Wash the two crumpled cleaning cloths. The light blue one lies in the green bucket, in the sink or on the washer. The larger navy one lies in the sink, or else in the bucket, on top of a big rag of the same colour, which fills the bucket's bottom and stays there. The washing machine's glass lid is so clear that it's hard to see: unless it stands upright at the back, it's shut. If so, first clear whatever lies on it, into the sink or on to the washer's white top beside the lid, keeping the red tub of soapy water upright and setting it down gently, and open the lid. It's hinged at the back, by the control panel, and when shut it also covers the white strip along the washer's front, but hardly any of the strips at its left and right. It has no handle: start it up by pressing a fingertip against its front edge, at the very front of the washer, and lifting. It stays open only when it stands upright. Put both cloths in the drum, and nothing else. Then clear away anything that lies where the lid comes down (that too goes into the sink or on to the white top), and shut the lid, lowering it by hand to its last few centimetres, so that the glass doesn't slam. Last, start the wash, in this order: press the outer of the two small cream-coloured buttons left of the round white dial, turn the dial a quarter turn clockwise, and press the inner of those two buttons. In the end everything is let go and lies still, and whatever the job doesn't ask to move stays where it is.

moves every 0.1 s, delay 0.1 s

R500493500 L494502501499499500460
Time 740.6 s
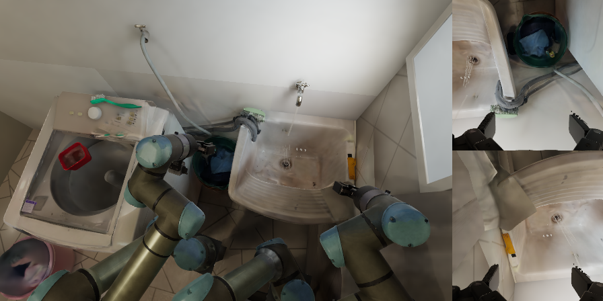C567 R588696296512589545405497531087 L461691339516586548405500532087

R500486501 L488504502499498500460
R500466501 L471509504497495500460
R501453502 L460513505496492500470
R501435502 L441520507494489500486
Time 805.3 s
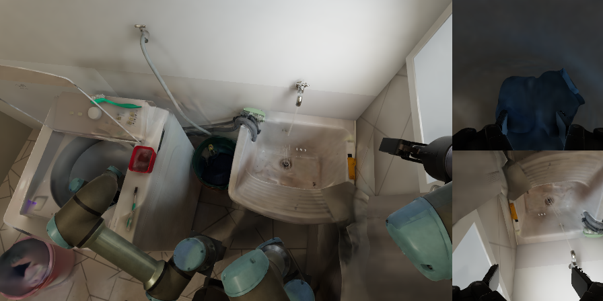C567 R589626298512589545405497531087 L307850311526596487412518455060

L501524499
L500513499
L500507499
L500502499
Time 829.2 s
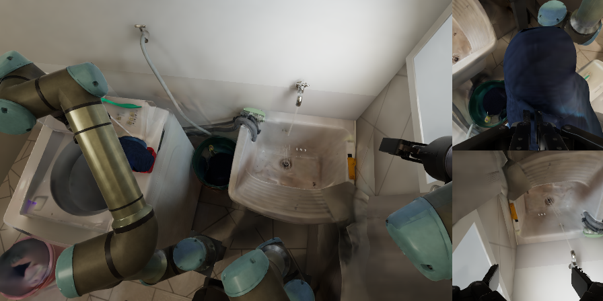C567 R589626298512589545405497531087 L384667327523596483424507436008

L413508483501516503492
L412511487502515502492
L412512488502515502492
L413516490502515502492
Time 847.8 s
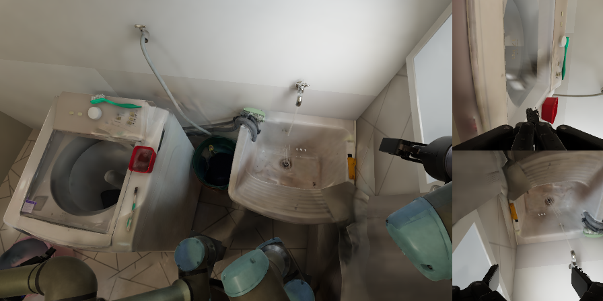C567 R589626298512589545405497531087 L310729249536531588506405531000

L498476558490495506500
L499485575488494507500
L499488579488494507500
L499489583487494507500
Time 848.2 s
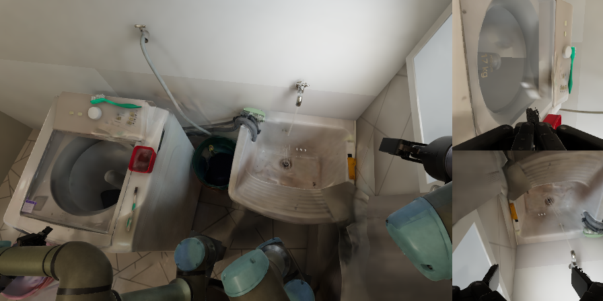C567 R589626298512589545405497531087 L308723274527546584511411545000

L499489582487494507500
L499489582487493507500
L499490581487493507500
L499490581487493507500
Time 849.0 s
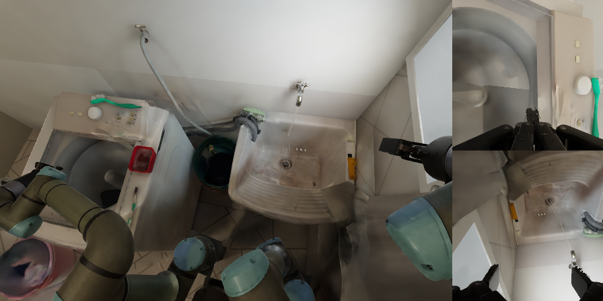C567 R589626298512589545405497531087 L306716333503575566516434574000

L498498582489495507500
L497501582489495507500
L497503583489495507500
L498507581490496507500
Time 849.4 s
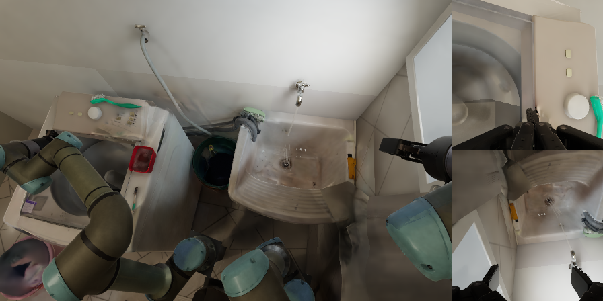C567 R589626298512589545405497531087 L304715363492584554516447584000

L498509579491497507500
L498510567493498505500
L498509557494498505500
L499507537496499503500
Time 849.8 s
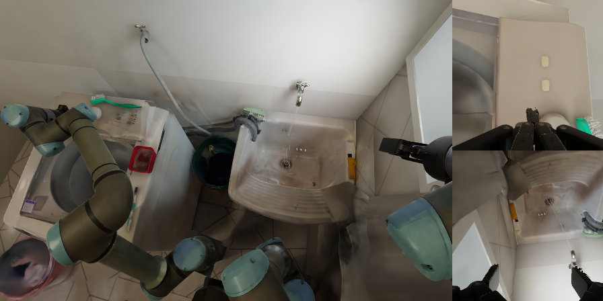C567 R589626298512589545405497531087 L303719388484588545517457589000

L500504526497499502500
L500502510
L501501505
hold
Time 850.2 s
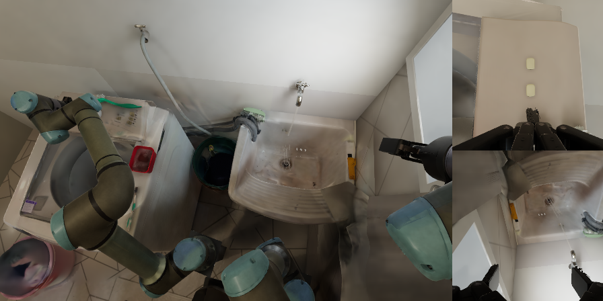C567 R589626298512589545405497531087 L303720395482588543517460590000

hold
L495502502500499501500
L490503504501499502500
L476507508501498505500
L466510511502497507500
L455513515501496509500
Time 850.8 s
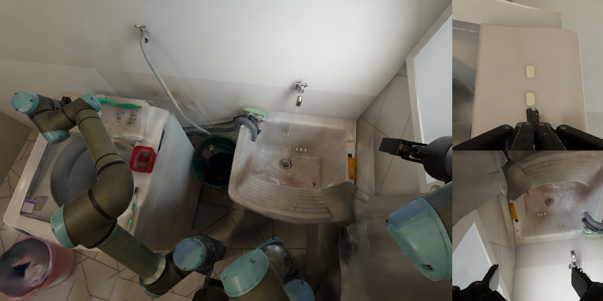C567 R589626298512589545405497531087 L296722397476587544517460590000

L451514516502496509500
L459517516501497507500
L469521515501497505500
L486519512501499503500
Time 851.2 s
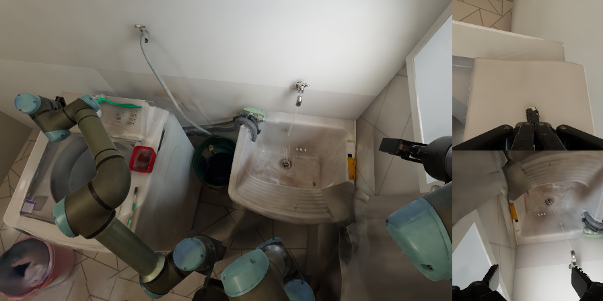C567 R589626298512589545405497531087 L281728403467584544517460590000

L494516509
L501510504
L501508503
L501505502
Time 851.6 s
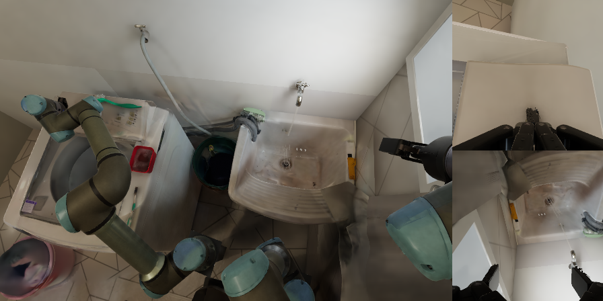C567 R589626298512589545405497531087 L280732405465583544517459590000

L500504502
L500503501
L500503501
L501503501
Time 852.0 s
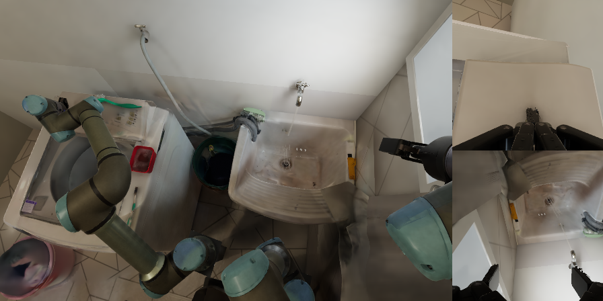C567 R589626298512589545405497531087 L280733405465583544517459590000

L501504501
L501504501
L501503501
L501503500
L501503500
L501503500
L501503500
L501503500
L501503500
L501503500
L501503500
L501503500
L501503500
L501503500
L501498498499500500540
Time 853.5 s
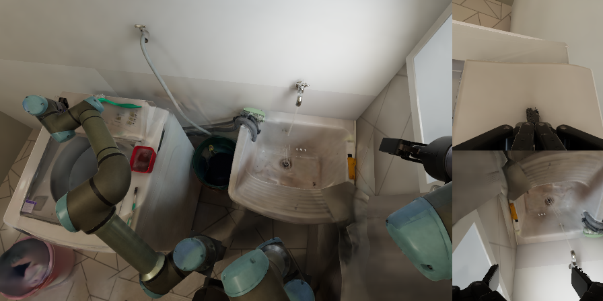C567 R589626298512589545405497531087 L280733406465582545517459590000

L500493496499500500540
L502481491499502500540
L503468487500504500540
L515466485498512500540
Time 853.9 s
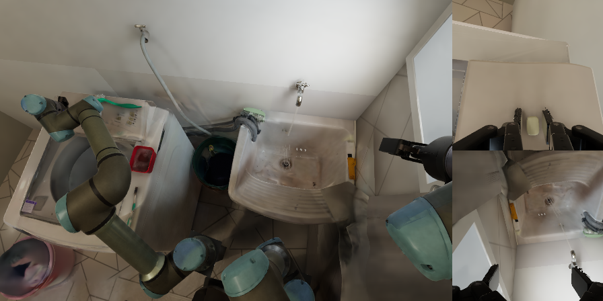C567 R589626298512589545405497531087 L281729403466583544519460590040

L525473487496519499540
L540484491495528499534
L546490492494532499521
L551493493494535499508
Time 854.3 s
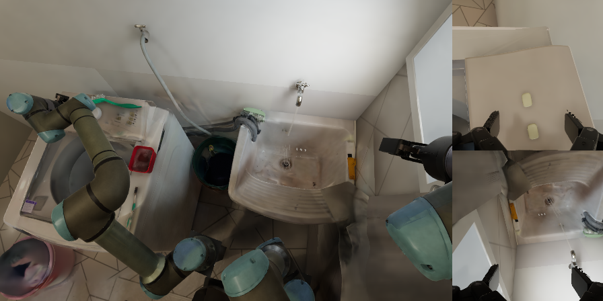C567 R589626298512589545405497531087 L293723399482586547545465582086

L552494493493535499500
L548499496494532499500
L544503498494530500500
L532514504496521500500
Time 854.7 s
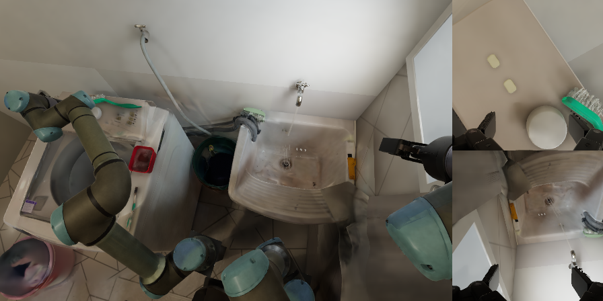C567 R589626298512589545405497531087 L310723398502591542574470560087

L523520509498514500500
L511523511500506500500
L506523510
L502517507
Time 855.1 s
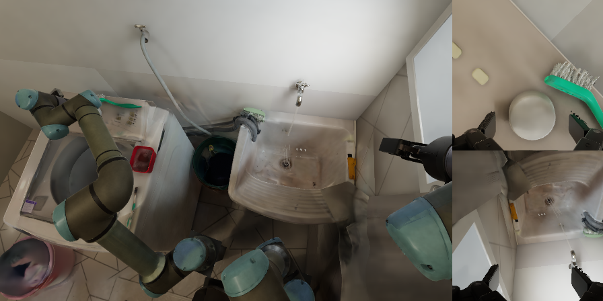C567 R589626298512589545405497531087 L316730401507591540581471550087

L502514506
L500507503
L500504501
hold
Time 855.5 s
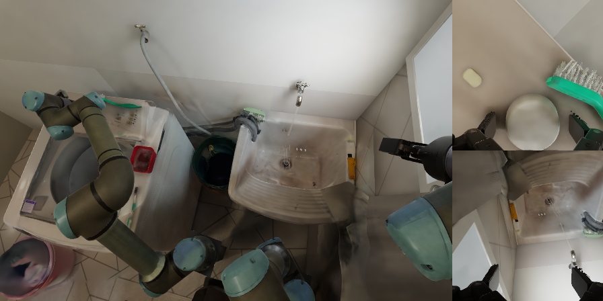C567 R589626298512589545405497531087 L317734403508591540581471550087

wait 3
L500499500
L500498500
L501497500
L501497500
L500497500
L500497500
L500497500
L500498500
hold
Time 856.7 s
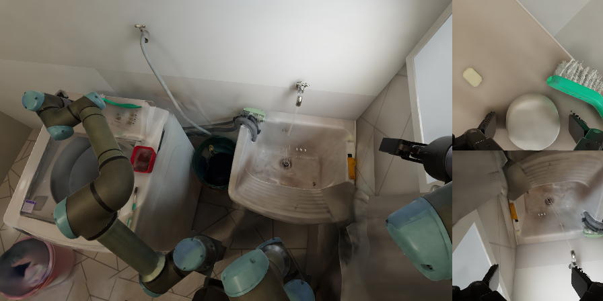C567 R589626298512589545405497531087 L317734402508591540581471550087

hold
L500499500500500500460
L500499500500500500460
L500500500500500500460
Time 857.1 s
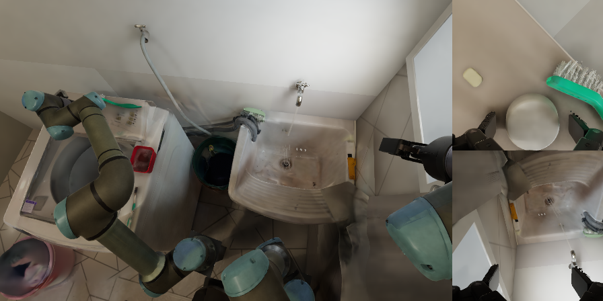C567 R589626298512589545405497531087 L317733402508591540581471550070

L500500500500500500460
L500500500500500500460
L500500500500500500460
L500500500500500500460
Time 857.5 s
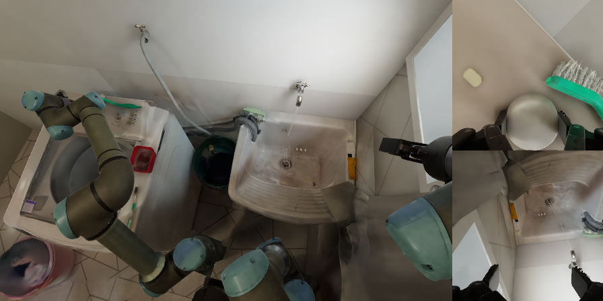C567 R589626298512589545405497531087 L317733402508591540581471550061

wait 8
L500500500500506502490
L500500500501511505490
L500500500501516507490
L500500501502516507490
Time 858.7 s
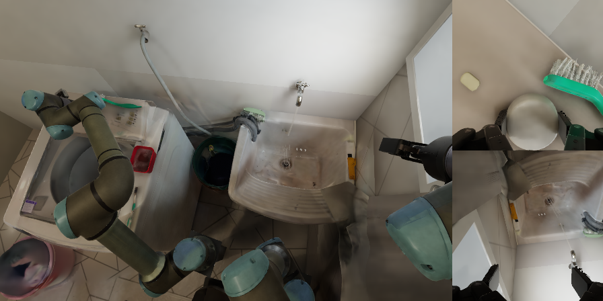C567 R589626298512589545405497531087 L317733402508591540588475541061

L500500500501516507490
L500500501501516507490
L500500501501516507490
L500500501502516507490
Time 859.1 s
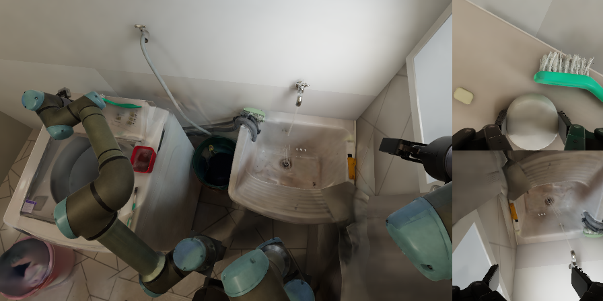C567 R589626298512589545405497531087 L317733402508592539596483521061

L500500501502517508490
L500500501502519508490
L500500501502524511490
L500500501503529512490
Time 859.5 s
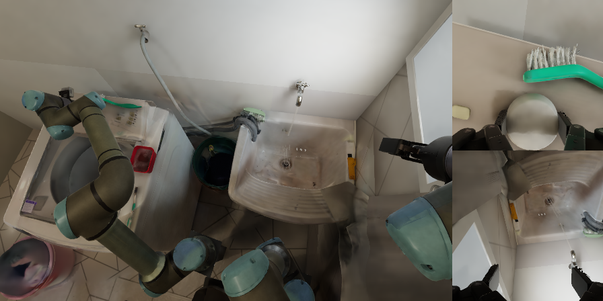C567 R589626298512589545405497531087 L317733402508592539600493497061

L500500501503532514490
L500500501503532514490
L500500501503527512490
L500500501502523510490
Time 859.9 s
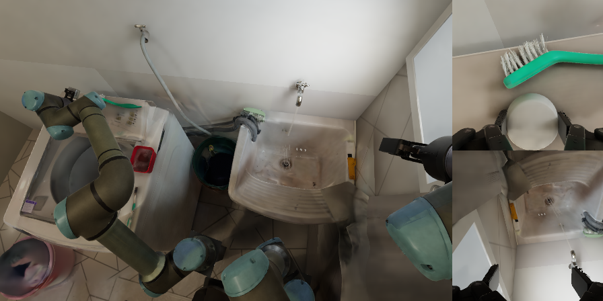C567 R589626298512589545405497531087 L317733402508592540591510459061

L500500501502518508490
L500500500502517507490
L500500501502516507490
L500500501502516507490
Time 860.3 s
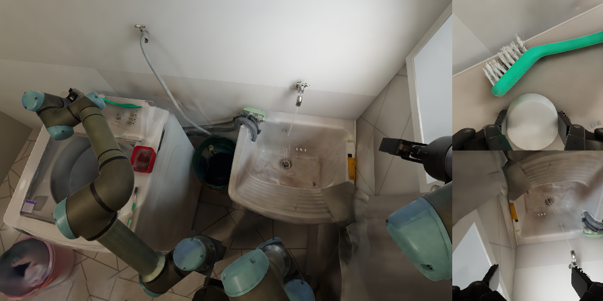C567 R589626298512589545405497531087 L317733402508591540578519440061

L500500501501516507490
L500500501501516507490
L500500500501516507490
L500501501502516507490
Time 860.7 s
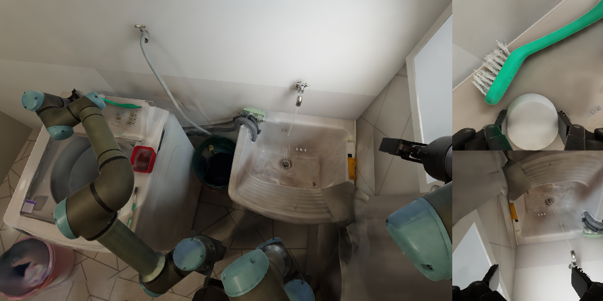C567 R589626298512589545405497531087 L317733402508592539562526426061

L500501501501511505490
L500500501501505502490
hold
hold
